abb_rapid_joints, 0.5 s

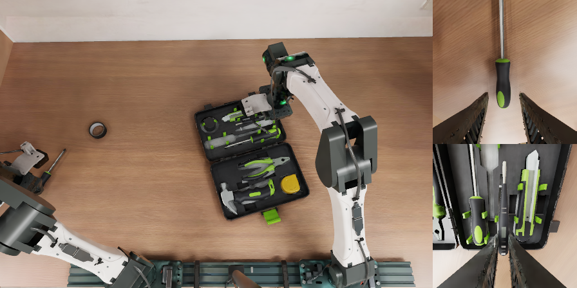R joints 18 137 118 -69 -8 -90, 446 -91 57, -2 15 -99, 96 29 3, 16. L joints 57 125 94 -58 0 83, 232 595 41, 0 0 -100, -45 -89 0, 50. Camera 38 45 886, 35 2 -93, 0 -100 -2
T_ROB_R: MoveAbsJ [17.6,136.9,118.1,-69.2,-8.4,-90.1], vmax, fine, tool0;
T_ROB_R: g_MoveTo 16.0;
T_ROB_L: MoveAbsJ [57.1,124.7,93.8,-58.3,0.4,82.7], vmax, fine, tool0;
T_ROB_L: g_MoveTo 49.7;

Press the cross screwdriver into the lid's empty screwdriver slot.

T_ROB_R: MoveAbsJ [17.8,139.0,117.6,-68.7,-8.4,-89.9], vmax, fine, tool0;
T_ROB_R: g_MoveTo 0.0;
T_ROB_L: MoveAbsJ [57.4,127.0,93.8,-56.7,0.3,81.6], vmax, fine, tool0;
T_ROB_L: g_MoveTo 49.5;
